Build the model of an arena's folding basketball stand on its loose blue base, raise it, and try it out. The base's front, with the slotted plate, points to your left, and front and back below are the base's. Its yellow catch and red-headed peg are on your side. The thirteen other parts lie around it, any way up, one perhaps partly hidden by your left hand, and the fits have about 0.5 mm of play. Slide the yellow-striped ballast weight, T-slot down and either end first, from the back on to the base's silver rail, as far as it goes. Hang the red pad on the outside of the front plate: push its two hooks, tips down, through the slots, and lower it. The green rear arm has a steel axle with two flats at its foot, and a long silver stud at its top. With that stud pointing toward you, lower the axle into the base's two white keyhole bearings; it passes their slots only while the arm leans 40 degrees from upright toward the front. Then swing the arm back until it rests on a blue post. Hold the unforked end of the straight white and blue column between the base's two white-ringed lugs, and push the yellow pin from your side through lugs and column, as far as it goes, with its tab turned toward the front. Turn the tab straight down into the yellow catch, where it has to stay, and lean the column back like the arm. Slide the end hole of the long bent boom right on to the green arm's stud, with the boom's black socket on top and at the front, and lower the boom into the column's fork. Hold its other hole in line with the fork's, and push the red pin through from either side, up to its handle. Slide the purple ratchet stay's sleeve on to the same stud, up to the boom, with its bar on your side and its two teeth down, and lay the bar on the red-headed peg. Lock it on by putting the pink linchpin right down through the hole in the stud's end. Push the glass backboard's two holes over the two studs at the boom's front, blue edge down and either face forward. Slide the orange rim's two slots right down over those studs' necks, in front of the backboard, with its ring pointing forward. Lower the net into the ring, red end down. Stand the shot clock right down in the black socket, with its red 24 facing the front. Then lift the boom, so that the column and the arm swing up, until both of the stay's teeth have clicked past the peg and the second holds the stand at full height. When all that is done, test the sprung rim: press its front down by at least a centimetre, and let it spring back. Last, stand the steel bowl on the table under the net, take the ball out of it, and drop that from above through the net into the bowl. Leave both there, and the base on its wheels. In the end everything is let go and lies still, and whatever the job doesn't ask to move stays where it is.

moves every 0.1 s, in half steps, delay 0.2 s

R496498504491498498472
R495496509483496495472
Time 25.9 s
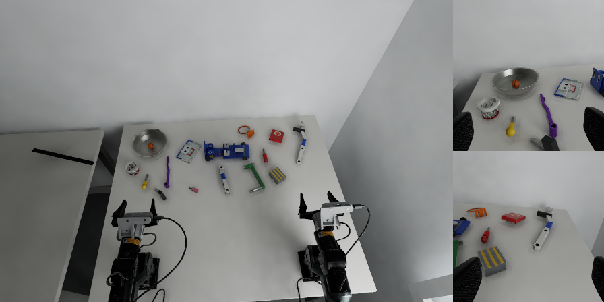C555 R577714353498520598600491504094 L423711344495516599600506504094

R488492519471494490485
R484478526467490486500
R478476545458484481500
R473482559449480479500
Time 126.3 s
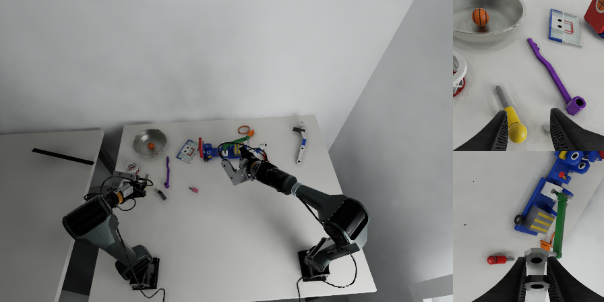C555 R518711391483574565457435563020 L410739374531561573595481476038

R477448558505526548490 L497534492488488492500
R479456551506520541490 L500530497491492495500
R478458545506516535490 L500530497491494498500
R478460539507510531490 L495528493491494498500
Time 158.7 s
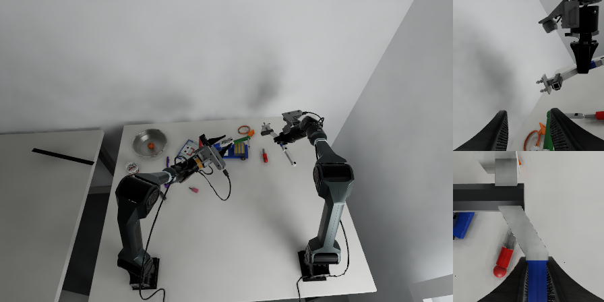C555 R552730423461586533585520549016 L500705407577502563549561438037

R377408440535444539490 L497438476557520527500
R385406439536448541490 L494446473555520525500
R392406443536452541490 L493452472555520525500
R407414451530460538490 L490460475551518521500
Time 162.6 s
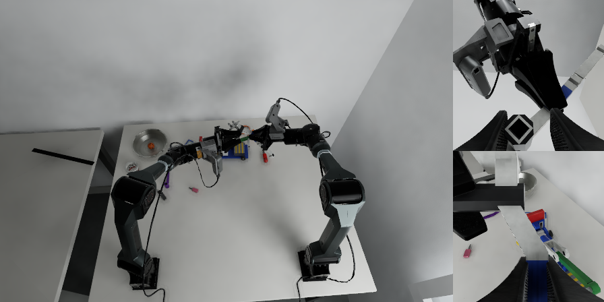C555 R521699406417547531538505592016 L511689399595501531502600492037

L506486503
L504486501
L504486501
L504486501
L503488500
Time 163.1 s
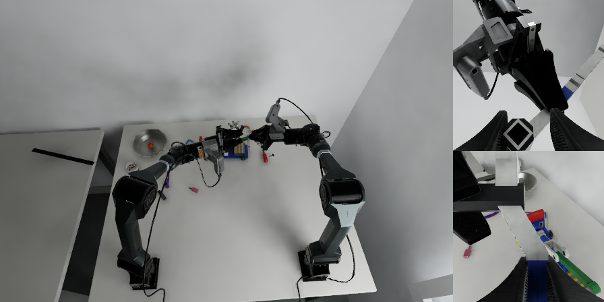C555 R521699406417547531538505592016 L512689399595501531502600492037

L501492501
L500494500
L500494500
hold
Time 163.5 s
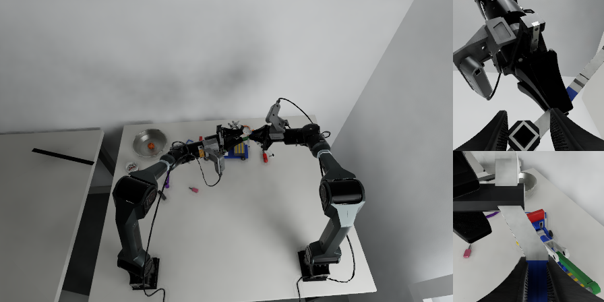C555 R521699406417547531538505592016 L512688399595500532502600493037

hold
L499498499500500500463
L499498499500502500463
L499498499500500500477
L499502499500500500482
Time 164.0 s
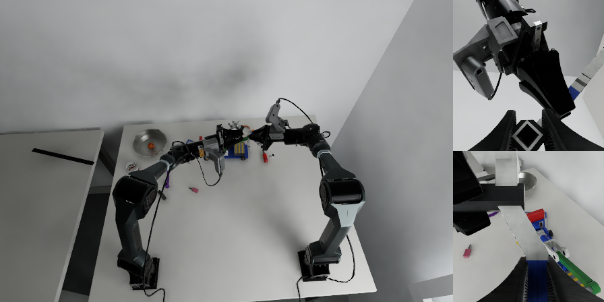C555 R521699406417547531538505592016 L512687399595500532503600493020

L499502499500502500482
L499500499500502500482
hold
hold
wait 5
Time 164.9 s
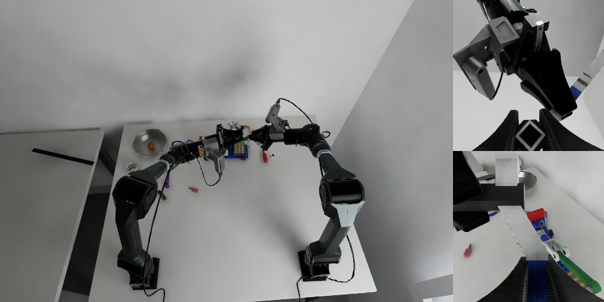C555 R521699406417547531538506592016 L512687400595500532503600493020

hold
R500500500503500500517
R500500500503500500517
R500500500503500500514
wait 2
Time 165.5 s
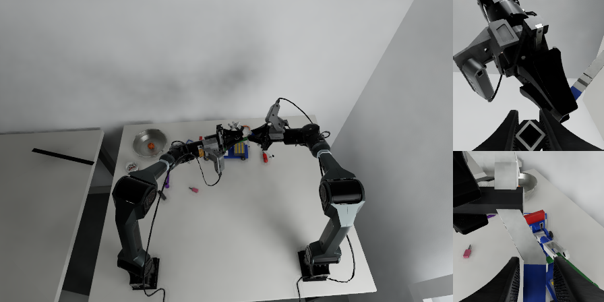C555 R521699406417546531537504593032 L512687399595500530502600493020

R501504499
hold
hold
hold
hold
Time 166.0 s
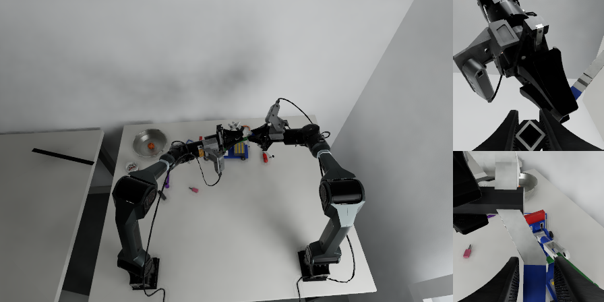C555 R521699406417546531537504593032 L512687399595500530502600492020

hold
R501500501500500500506 L493498505496490499490
R501500501500500500506 L486496506494484497490
L475496507487474496490
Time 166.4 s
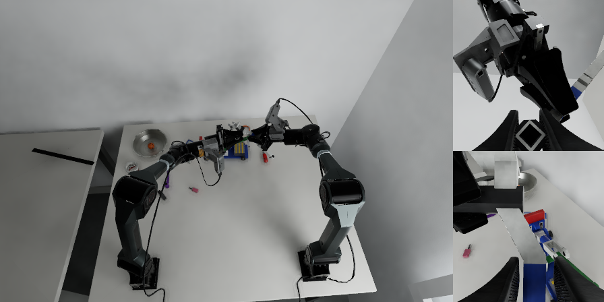C555 R521699406417547531538504593033 L512688399595500531502600492020

L468490503484470494490
L455494497478462494490
L442500493473456494490
L428518484466452496490
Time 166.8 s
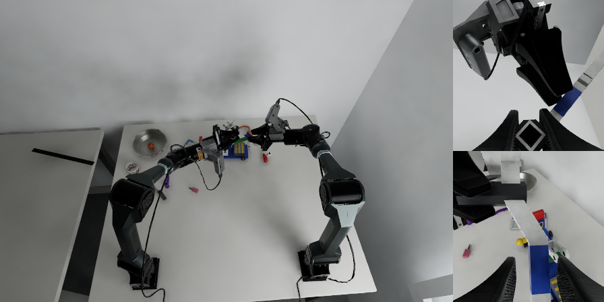C555 R521699406417547531538504593037 L507689401588502547506598483020

L422532476462452498490
R517490493 L419548462459456498490
R535480488 L418560453457460499490
R547496481487504494500 L425564446460466502490
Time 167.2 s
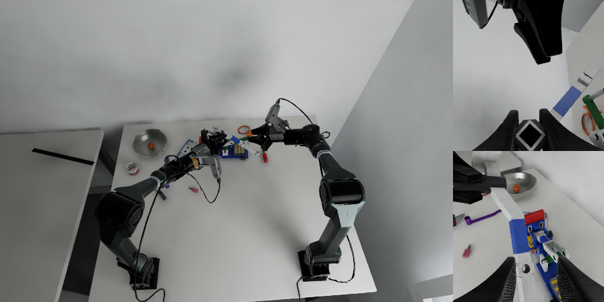C555 R521699406417547532538504593037 L493694398570515570516592465020

R553520475474508487500 L433566443463472502490
R541560475458514478500 L450558444470480503490
R532590480449520473500 L461552448476486503490
R529606486446528467500 L472542456480492504490
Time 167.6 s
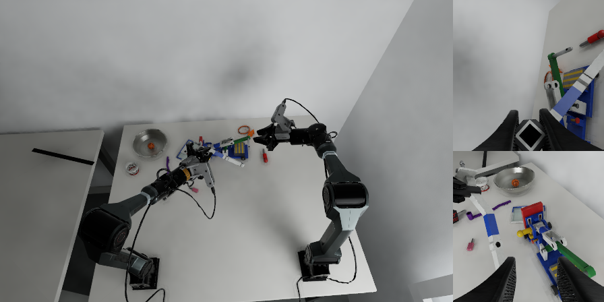C555 R527699404420552531541509591037 L480704391555531578525582449020

R528616493444534463500 L481536461486496504490
R534620498448540459500 L488530468489498503490
R540618504452544457500 L493526472490500505490
R547608513464548454500 L500516482497504506490
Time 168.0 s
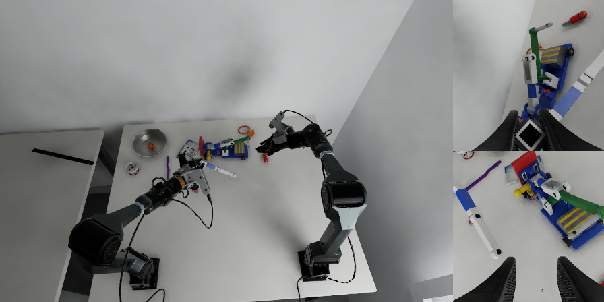C555 R531712400433571522555527579037 L473711383547541578531575441020

R552600517471552452500 L507508490502508507490
R554590527480556450500 L511504494505510507490
R556580534489558450500 L512502495505510507490
R550566543502556453500 L514502496505510507490
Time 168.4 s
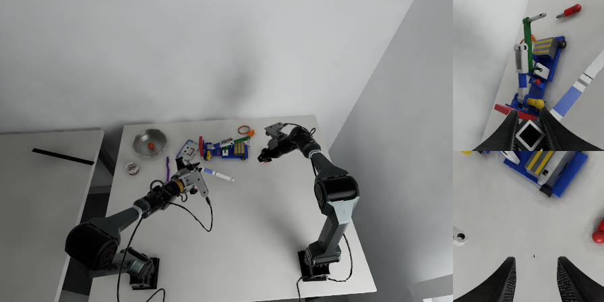C555 R537730398460590516581527551037 L471713381545545577534571439020

R546554550510552456500 L514504496505510507490
R537538555519544464500 L511502497506510505490
R530526557524536468500 L510502498504508504490
R521516557526526475500 L506502500
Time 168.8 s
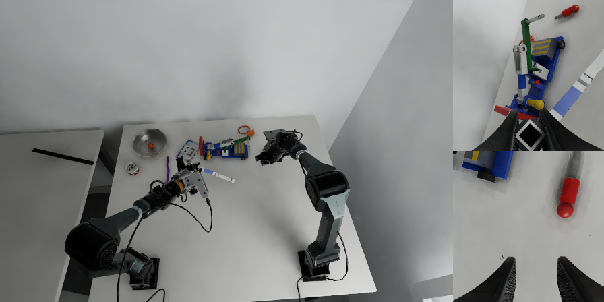C555 R541740401485597519597511523037 L472713380546545577531573439020

R516510557527518479500 L503502503
R513514555523508483500 L500504503
R513520552521502486500 L499504501
R512512546519496488500
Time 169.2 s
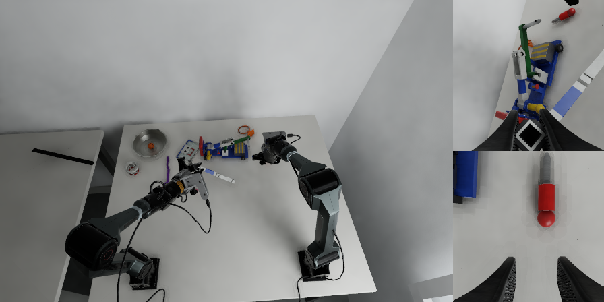C555 R541744404496597525600502509037 L473713380548544576529574439020

R513502539518492489500
R513492536518490489500
R513490533516490488500
R514492532515490489500
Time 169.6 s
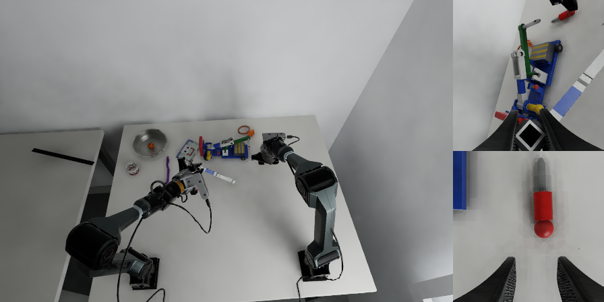C555 R541747406498596527600501505037 L473713380548544576529574439020

R514492532515490489500
R513492528514490491500
R512494519509492490500
R511496512507494493500
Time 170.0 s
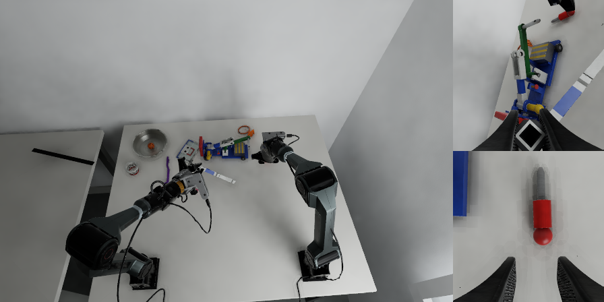C555 R541747408498595530600500507037 L473713380548544576529574439020

R506498505503496494500
hold
hold
hold
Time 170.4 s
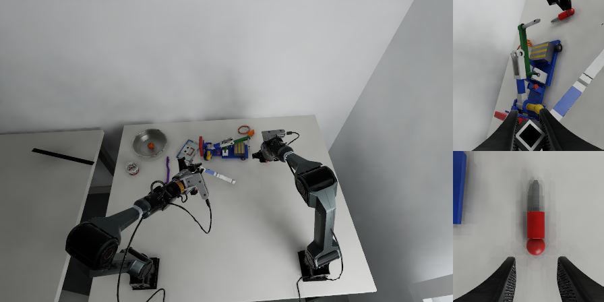C555 R543747410501594533599496510037 L473713380548544576529574439020

hold
R500492503507502504500
R500486508517502508500
R501482511525502509500
R501476511527500511500
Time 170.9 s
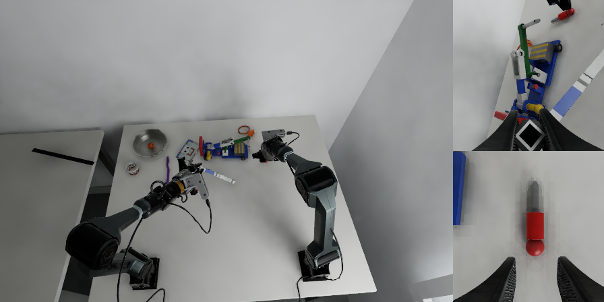C555 R543747410500594535599496509037 L473713380548544576529574439020

R498486517522500509500
R498502520516500506500
R501504517510500504500
R503504511
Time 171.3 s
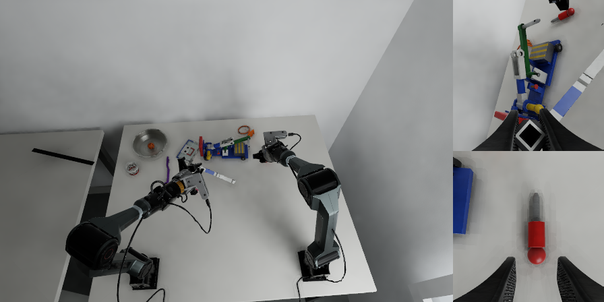C555 R542746412496589545600499509037 L473713380548544576529574439020

R504504504
R506502503
R506502503
R506502503
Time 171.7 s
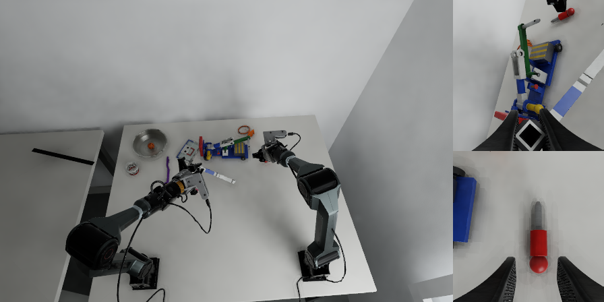C555 R542746413496588547600500510037 L473713380548544576529574439020

R506502503
R504500501
hold
hold
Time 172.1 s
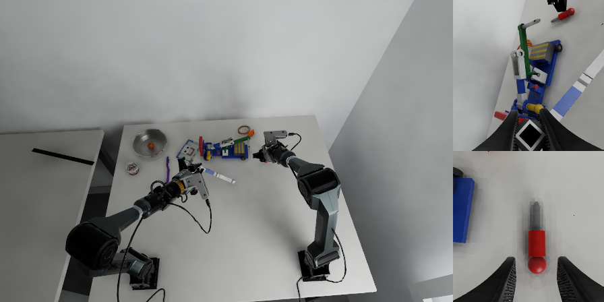C555 R543746414496588548600500509037 L473713380548544576529574439020

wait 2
R500510506
R499520510
R499526516
R498528517
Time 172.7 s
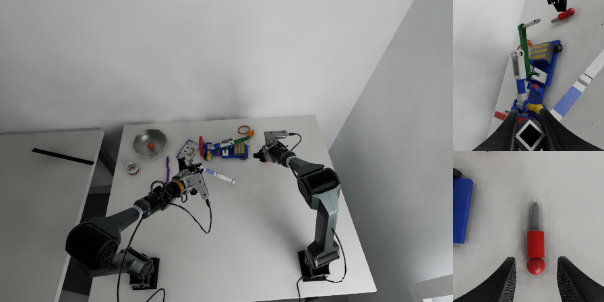C555 R543747414496588548600500509037 L473713380548544576529574439020

R497516516
R497510519
R497506519
R497506519
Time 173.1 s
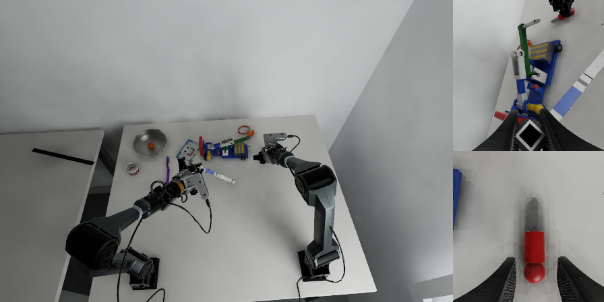C555 R543753415496589546600499510037 L473713380548544576529574439020

R495506517
R495506517
R495506517
R497504516
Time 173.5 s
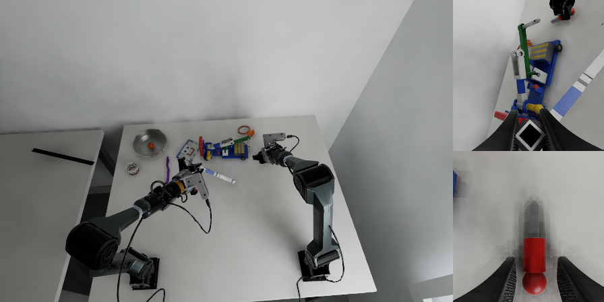C555 R543755417496588546599499510037 L473713380548544576529574439020

R496498513
R496492510
R496490510
R498490509
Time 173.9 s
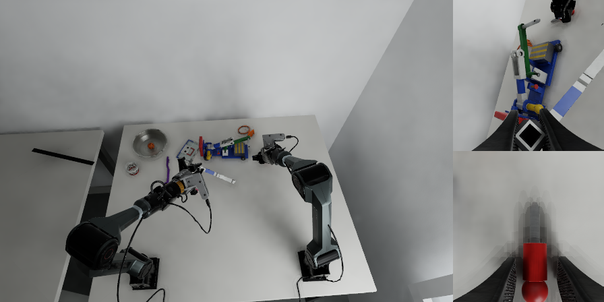C555 R543757417496589546599499510037 L473713380548544576529574439020

R498490509
R497494506
R499494504
R499496501
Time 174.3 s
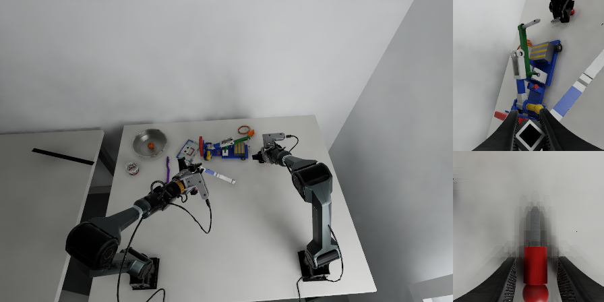C555 R543756418496588547600500510037 L473713380548544576529574439020

hold
R500498500500500500463
R500498500500500500463
R500500500500500500478
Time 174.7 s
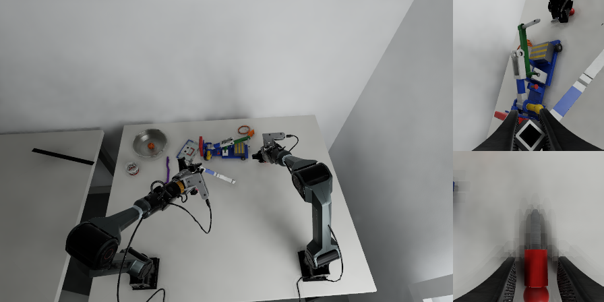C555 R543756419496588547600500509023 L473713380548544576529574439020

R500500500500500500484
R500500500500500500484
R500500500500500500484
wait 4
R499480499
R499462499
R488440489507492501490
R475422480517484502490
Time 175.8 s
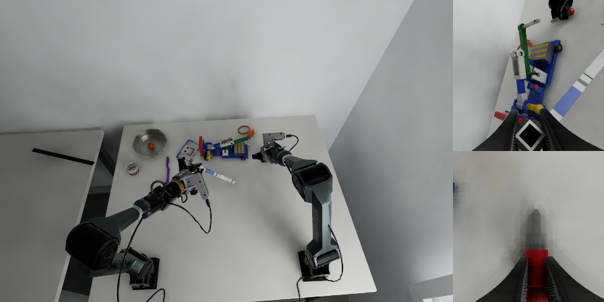C555 R543755419496588547600500509017 L473713380548544576529574439020

R457410461530472506490 L502496521493492499490
R441406446537462507490 L504490541489486498490
R431404433544456508490 L508484566480478495490
R431402427549454509490 L514478580474474493490
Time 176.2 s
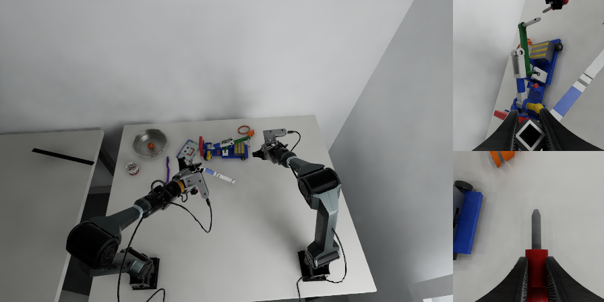C555 R539742414489582557598500519018 L473713383545546576531572438020

R440412427547458510490 L522478590461468489490
R447422428544462510490 L529476593454464485490
R456436436537466509490 L534478579450464484490
R462446441533472508490 L536480562451468483490
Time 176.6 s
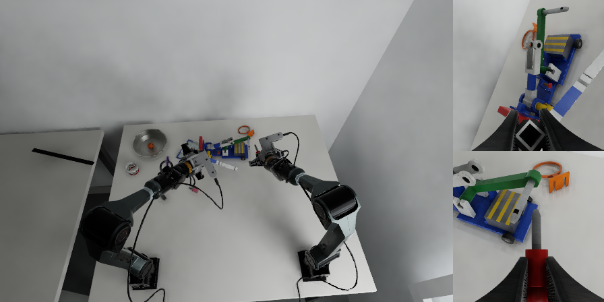C555 R531729403473568568592498538018 L476711396536556575543561433020

R466456451527476509490 L534482536457476485490
R471464455525480509490 L534482520460480485490
R474472463520484507490 L527480509468484487490
R476476467519484506490 L524476503473488489490
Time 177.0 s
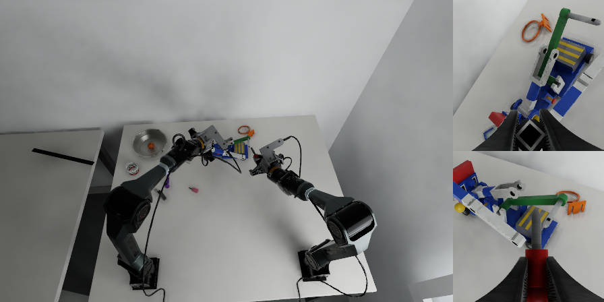C555 R527720393460554574586494551018 L483710408529572562561536429020

R482484481513490506490 L515474508483492492490
R485490492507494507490 L506474514490496496490
R486496498506496505490 L499474507
R486498501504496504490 L493472499
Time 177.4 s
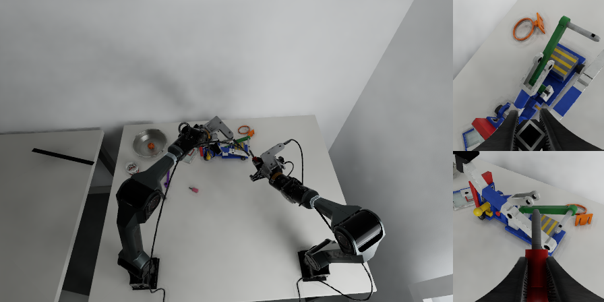C555 R526717389456549575583491555018 L487711411529578556566526429020

R487498502504496504490 L490470491
R487500502503498506490 L491468489
R490500502 L491468489
R494506500 L491468489
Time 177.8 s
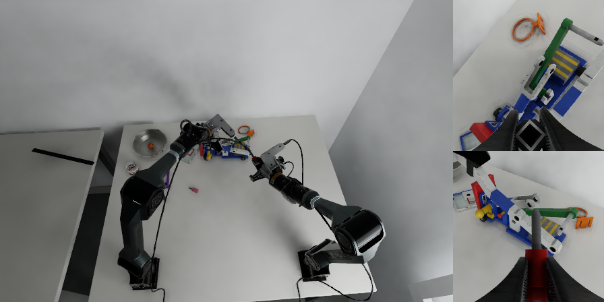C555 R525716389454547576582491556018 L488712413529579554566524429020

R497508500 L492470490
R499508501 L495472493
R500506500 L498478496
L499488499
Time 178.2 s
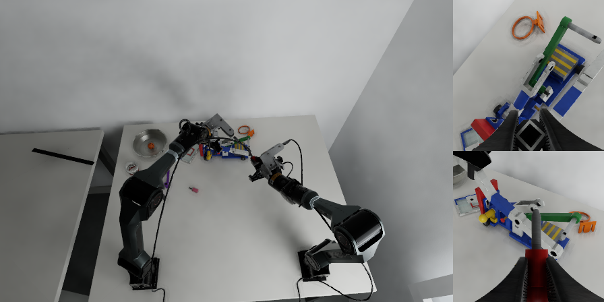C555 R524716389453546576582492556018 L487710412529579554566524429020

hold
hold
hold
L499504504
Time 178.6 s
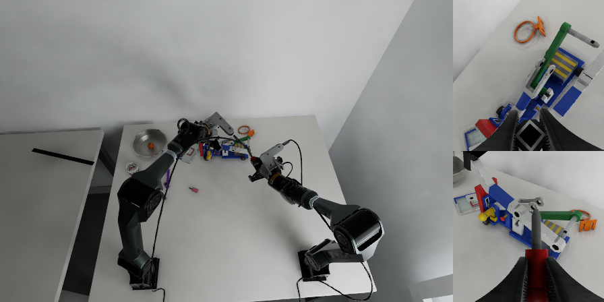C555 R524716389453546575582492556018 L487707412529578555566524429020

L499504507
L498502509
L498504511499498499490
L499508507
L500512506
L503516503
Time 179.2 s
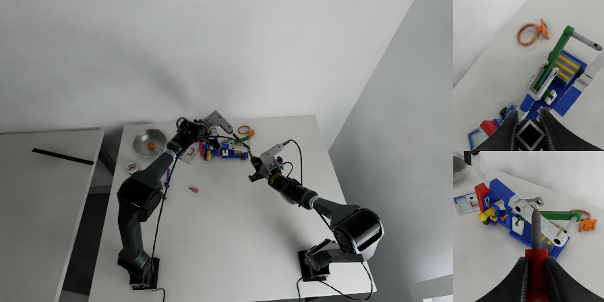C555 R524717389453546575582492556018 L486705413530577556567525430020

L503516503
L503516503
L503516503
L501514501
L501508501
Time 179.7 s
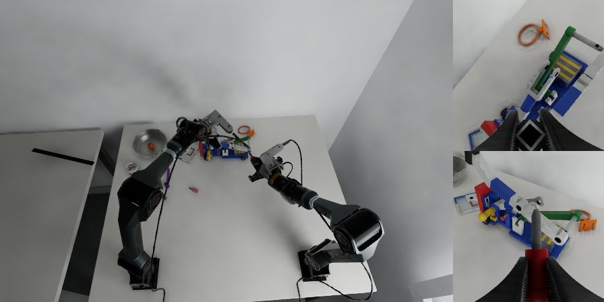C555 R524717389453546575582492556018 L486707413529578555567524430020

hold
hold
hold
hold
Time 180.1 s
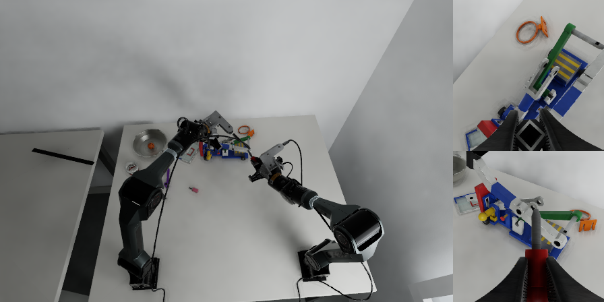C555 R524717389453546575582492556018 L486708413529579555567524430020

hold
L501500501
L502500504
L502500507
L501498511
L499498510
L499498510
L499498510
L500498506
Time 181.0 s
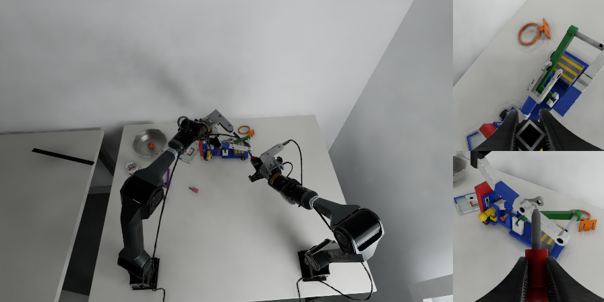C555 R524717389453546575582492556018 L486708415529578555567524430020

hold
hold
hold
hold
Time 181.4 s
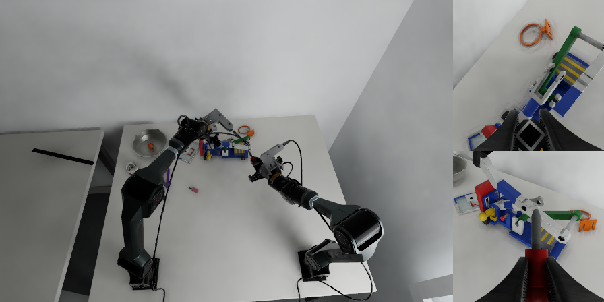C555 R524717389453546575582492556018 L486708416529578555568524430020

L499498504
L499498510
L501500511
L501500514
L499500516
